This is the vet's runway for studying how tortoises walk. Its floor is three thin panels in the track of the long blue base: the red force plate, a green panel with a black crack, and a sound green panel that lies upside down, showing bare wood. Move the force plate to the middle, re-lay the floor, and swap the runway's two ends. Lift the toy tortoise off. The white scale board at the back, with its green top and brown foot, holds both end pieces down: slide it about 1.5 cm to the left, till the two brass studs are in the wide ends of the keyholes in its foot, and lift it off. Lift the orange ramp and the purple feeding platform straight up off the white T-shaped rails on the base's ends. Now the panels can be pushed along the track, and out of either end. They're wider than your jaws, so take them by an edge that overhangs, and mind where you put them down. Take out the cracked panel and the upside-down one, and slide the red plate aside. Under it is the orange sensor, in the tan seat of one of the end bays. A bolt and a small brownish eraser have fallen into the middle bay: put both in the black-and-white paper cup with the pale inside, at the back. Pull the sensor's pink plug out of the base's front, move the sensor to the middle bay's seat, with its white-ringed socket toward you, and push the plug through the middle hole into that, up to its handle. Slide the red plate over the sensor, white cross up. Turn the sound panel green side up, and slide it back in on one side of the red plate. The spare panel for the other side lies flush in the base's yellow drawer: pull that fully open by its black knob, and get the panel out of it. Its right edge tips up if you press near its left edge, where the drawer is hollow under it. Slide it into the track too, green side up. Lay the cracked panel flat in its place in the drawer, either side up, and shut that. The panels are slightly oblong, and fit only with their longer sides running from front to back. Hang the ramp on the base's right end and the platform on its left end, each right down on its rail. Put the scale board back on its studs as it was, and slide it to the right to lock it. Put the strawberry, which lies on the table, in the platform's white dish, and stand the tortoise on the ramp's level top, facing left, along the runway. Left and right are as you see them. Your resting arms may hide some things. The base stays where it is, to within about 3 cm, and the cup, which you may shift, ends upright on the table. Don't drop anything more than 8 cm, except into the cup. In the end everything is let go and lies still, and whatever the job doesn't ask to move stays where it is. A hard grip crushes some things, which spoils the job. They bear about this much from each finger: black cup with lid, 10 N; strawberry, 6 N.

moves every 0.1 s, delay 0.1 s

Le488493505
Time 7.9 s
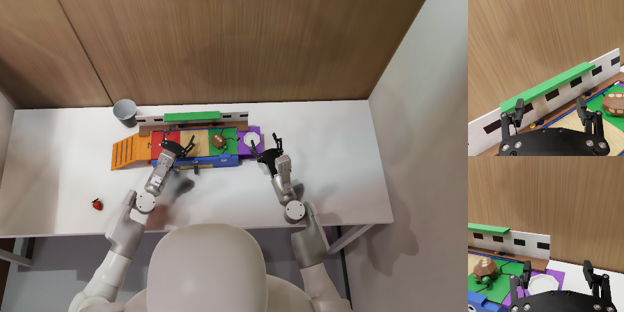C565 R531768392467491594594496533071e575781253 L464767397538493592589528465071e408775262

Le476485510
Le472480514
Le481485510
hold
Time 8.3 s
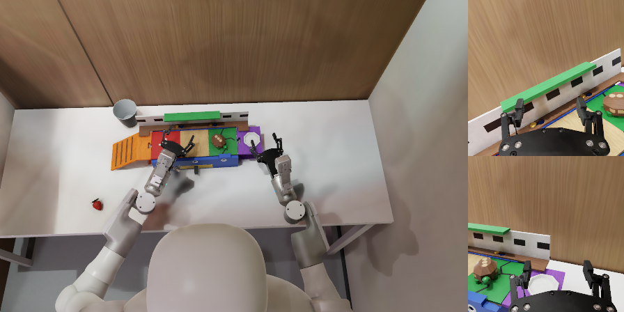C565 R531768392467491594594496533071e575781253 L463767397538493592590527465071e401771265

hold
hold
hold
L494502495498497500480
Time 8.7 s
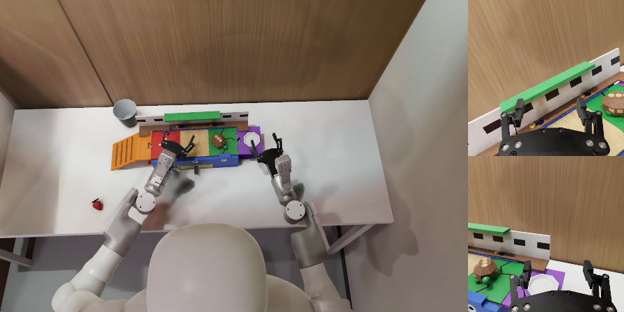C565 R531768392467491594594496533071e575781253 L464767397538493592589528465071e399769265

L488505490496495500480
L475512478492489499486
L463516469489483499500
L460520462488481498500
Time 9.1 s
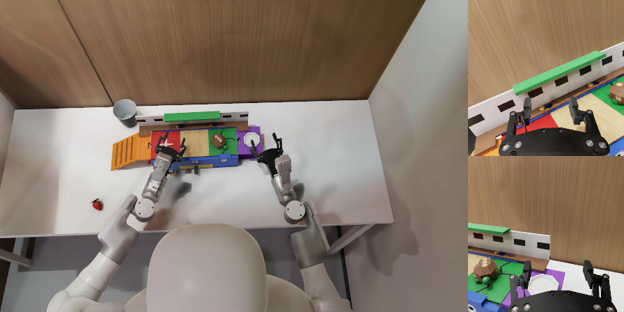C565 R531768392467491594594496533071e575781253 L456770392526501597594525474051e397770259

L458520460487480497500
L457521459487480495500
L457520459488479495500
L456521459488478494500
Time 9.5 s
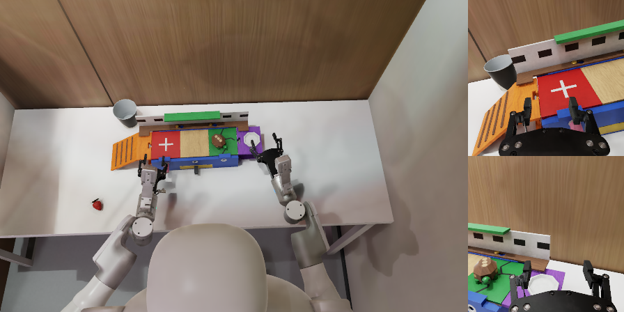C565 R531768392467491594594496533071e575781253 L437778376497518598598517500051e396770244

L458520459488479492500
L457520460488479492500
L456520460489478492500
L456520460490477490500
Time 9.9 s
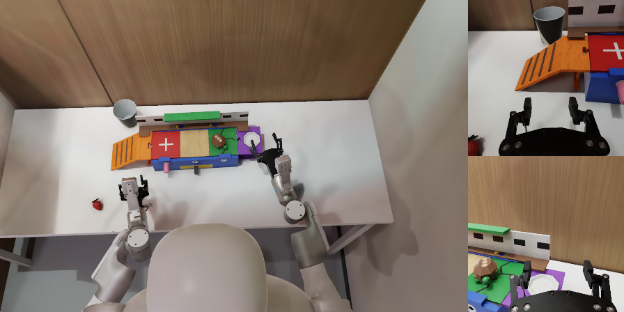C565 R531768392467491594594496533071e575781253 L419786360470536588595510528051e401772231

L456521459491477490500
Re500500500 L473512476495486494500e511501487
L475512477495487494500
Re500500500 L482506485497491496500e504500494
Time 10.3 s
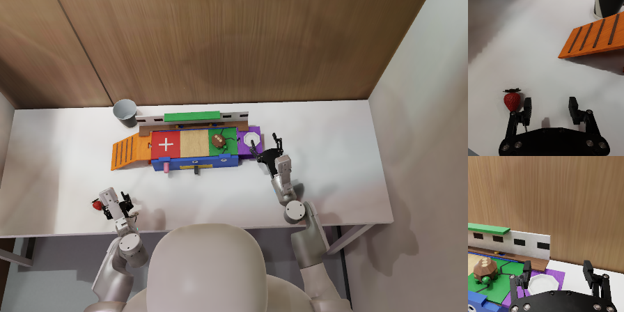C565 R531768392467491594594496533071e575781253 L405793347454549574586503552051e408774224

L476510478496487495500
Re500500500 L483507485498491496500e502499495
L487506488498493497500
Re500500500 L492502494499497499500e495497499
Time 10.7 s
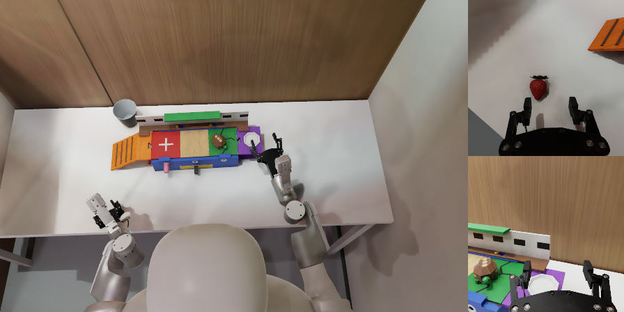C565 R531768392467491594594496533071e575781253 L398796340447555565578501563051e410774222

L491503492499496498500
L493502494499497499500
L497501497e506502499
hold
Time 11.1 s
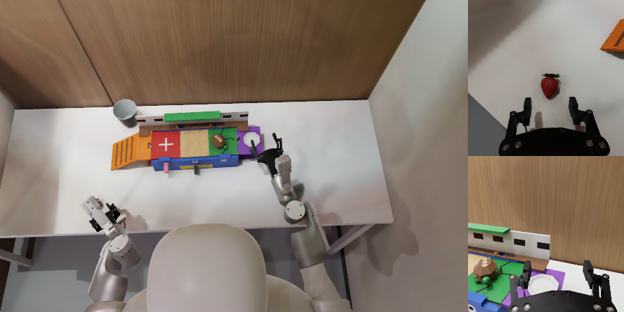C565 R531768392467491594594496533071e575781253 L395797338446557562575500566051e409774221

hold
hold
hold
L497503503
L494506507
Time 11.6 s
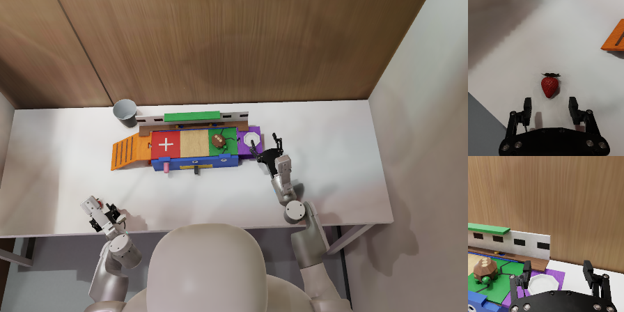C565 R531768392467491594594496533071e575781253 L395797338446557561575500566051e410774221

L488511513
L484514517
L485514516500499500500
L487512514
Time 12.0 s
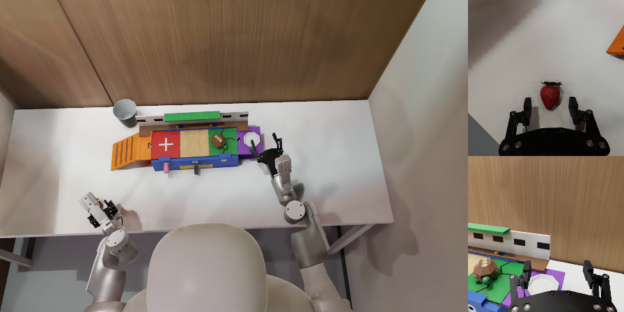C565 R531768392467491594594496533071e575781253 L391802343446557561575500566051e409775224

L491508510
L493505506e507504505
L497502503500499500473e508504503
L499501501500499499473
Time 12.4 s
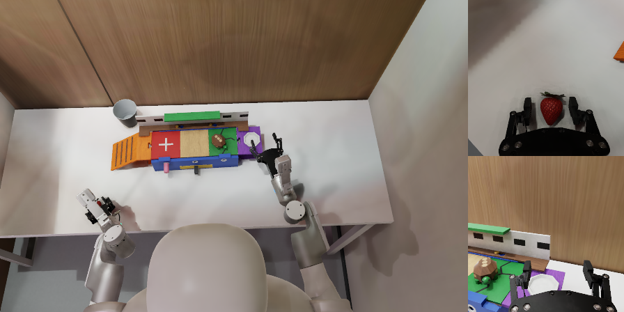C565 R531768392467491594594496533071e575781253 L387805346445557561575500567047e410776227

L500500501500500500482
hold
hold
hold
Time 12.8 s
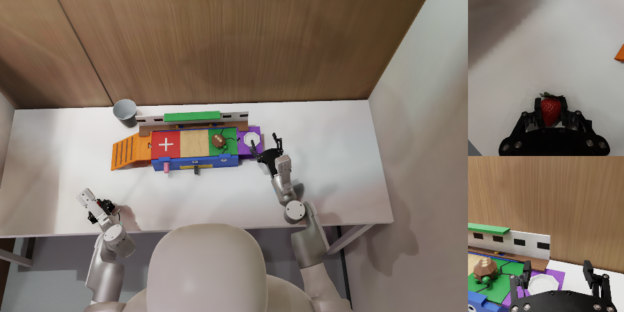C565 R531768392467491594594496533071e575781253 L387805346445557561574500567025e410776228

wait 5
L500495500
L500490500
L499485513500501499500
L497483525500503499500
L494487545501504500500
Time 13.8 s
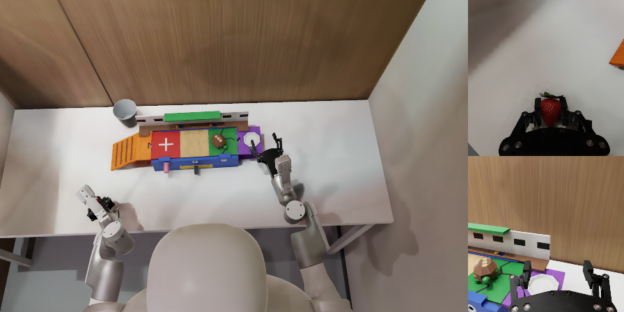C565 R531768392467491594594496533071e575781253 L387802349446558561575500566025e410777232

L493494559501506500500e497504551
L494497566501507500500
L493497566501506500500
L493498566500506500500
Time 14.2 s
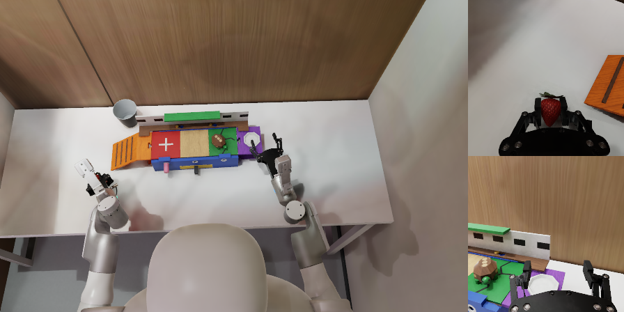C565 R531768392467491594594496533071e575781253 L385800372452558566581500559025e408777250

L493497566500507500500
L493497566500507501500
L492497566500506501500
L494500559501505500500
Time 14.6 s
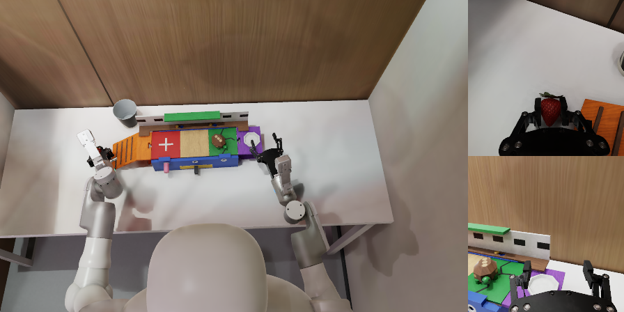C565 R531768392467491594594496533071e575781253 L382800399459558570586500551025e406771272

L495502551501505500500
L498510531500503500500
L499513515
L502513504
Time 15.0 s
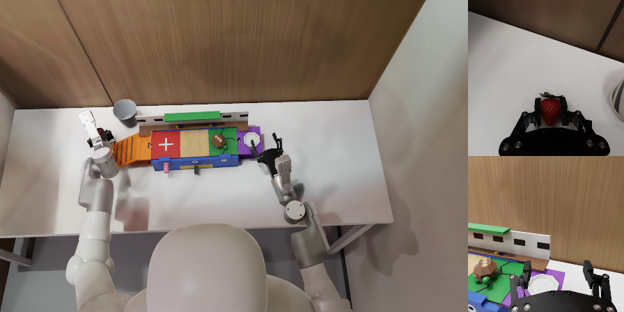C565 R531768392467491594594496533071e575781253 L380802415462557573589500546025e407763286

L503507501
L502502501500501500522
L502501501500501500522
L501500500500500500515
